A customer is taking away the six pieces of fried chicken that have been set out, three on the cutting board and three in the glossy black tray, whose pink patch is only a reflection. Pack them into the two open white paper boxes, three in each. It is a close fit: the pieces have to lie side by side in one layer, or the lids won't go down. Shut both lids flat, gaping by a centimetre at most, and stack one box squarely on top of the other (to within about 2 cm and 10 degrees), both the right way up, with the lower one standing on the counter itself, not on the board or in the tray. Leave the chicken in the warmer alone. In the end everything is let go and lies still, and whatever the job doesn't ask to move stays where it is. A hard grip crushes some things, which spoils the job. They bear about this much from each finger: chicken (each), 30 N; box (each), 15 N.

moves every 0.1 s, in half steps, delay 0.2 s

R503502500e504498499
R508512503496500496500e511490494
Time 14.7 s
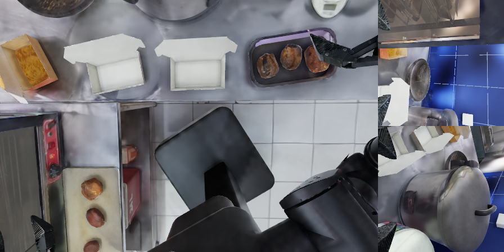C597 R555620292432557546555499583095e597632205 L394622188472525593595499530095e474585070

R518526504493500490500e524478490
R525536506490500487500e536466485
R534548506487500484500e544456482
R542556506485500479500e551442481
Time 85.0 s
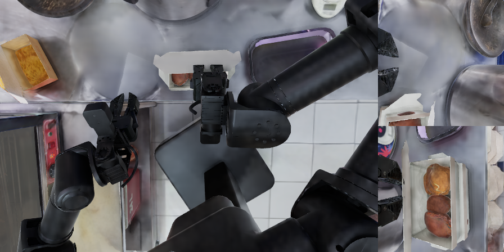C597 R507673272499590544400499498019e581587271 L445677253490577563599500516018e405634147

R503546475
R503542480
R502534487
R500528492e480508505
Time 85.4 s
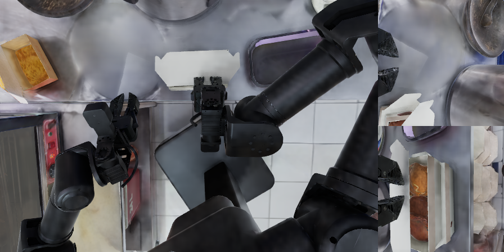C597 R508682266499590543400500498019e575593272 L445677253490577563599500516018e405634147

R500520494e483502505
R497510500
R496504501
hold
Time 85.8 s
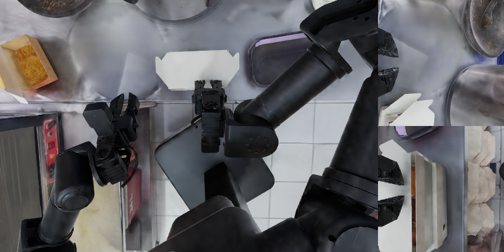C597 R508687264499591542400500498019e572596272 L445677253490577563599500516018e405634147

hold
hold
R499502501
R500504500
R500506500
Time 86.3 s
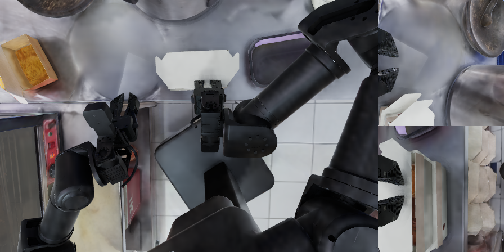C597 R508688264499591542400500498019e572596273 L445677253490577563599500516018e405634147

R500506500
R500504500
R500506500
R500506500
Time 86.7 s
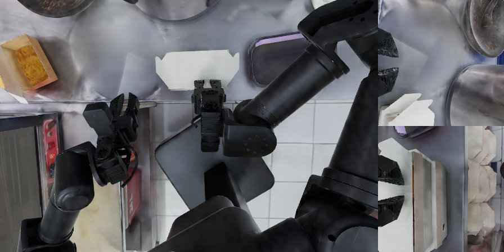C597 R508689264499590543400500498019e572596272 L445677253490577563599500516018e405634147

R500506500
R500504500
R500506500
R500500500
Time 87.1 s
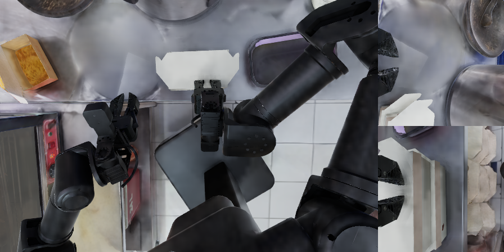C597 R508689264499590543400500498019e571597272 L445677253490577563599500516018e405634147

hold
hold
R501496499
R503494500
R503496500
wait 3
R500482503
R500468503
R515444504496498501500
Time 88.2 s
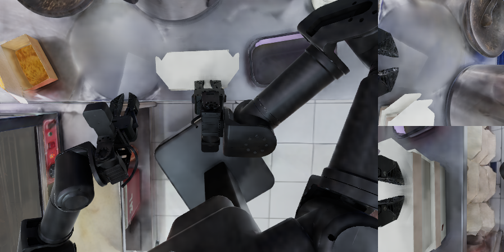C597 R508689264499591542400500498019e573596272 L445677253490577563599500516018e405634147

R532426507493496501500
R552430519490494501500
R568448524484492501500
R556462526490498501500
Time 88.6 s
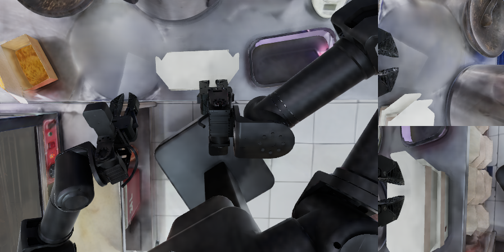C597 R513679263498593537400501493019e584588269 L445677253490577563599500516018e405634147

R532470527499502504500
R510484513
R503492509
R497498503
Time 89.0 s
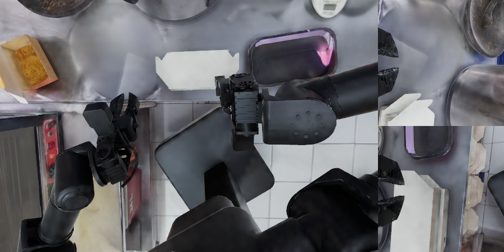C597 R522673266497595531401501489019e603580256 L445677253490577563599500516018e405634147

hold
hold
hold
hold
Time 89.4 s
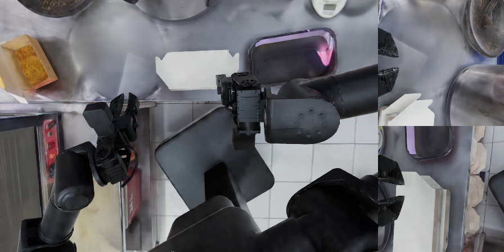C597 R523672266497595531401500489019e604580254 L445677253490577563599500516018e405634147

hold
hold
hold
hold
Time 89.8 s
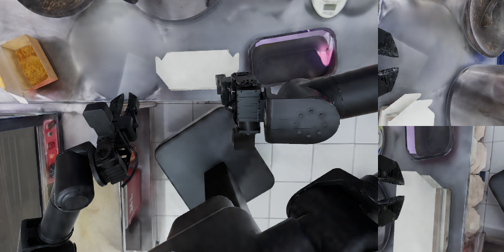C597 R522672266497595531401500489019e604580254 L445677253490577563599500516018e405634147

hold
hold
hold
hold
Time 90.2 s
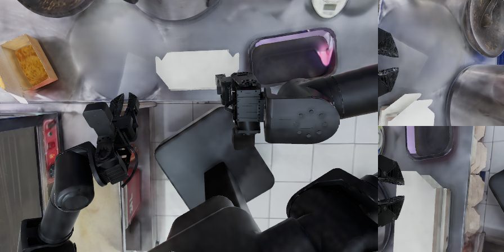C597 R522672266496595531401500489019e604580254 L445677253490577563599500516018e405634147

done
